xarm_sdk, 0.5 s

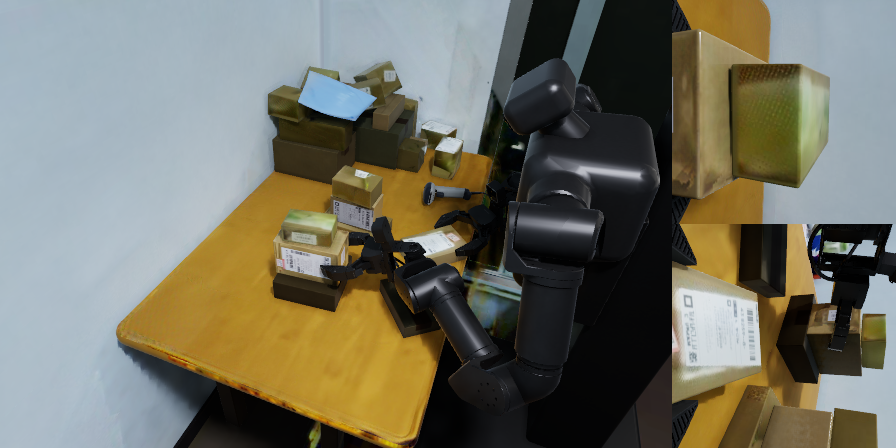R 222 -151 38, 67 66 -33, 70 -71 0, 108. L 482 105 112, 95 8 -29, 9 -100 0, 108. Camera 108 913 906, 31 -73 -61, -92 -39 0
right.set_servo_cartesian([222.2, -151.0, 38.1, 179.7, -70.5, 45.1])
right.set_gripper_position(850)
left.set_servo_cartesian([482.1, 105.5, 112.2, -180.0, -73.4, 4.9])
left.set_gripper_position(850)

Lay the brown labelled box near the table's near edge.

right.set_servo_cartesian([232.2, -141.2, 95.2, 179.4, -80.6, 45.4])
left.set_servo_cartesian([402.0, 98.3, 135.6, -179.8, -73.3, 4.6])
left.set_gripper_position(849)
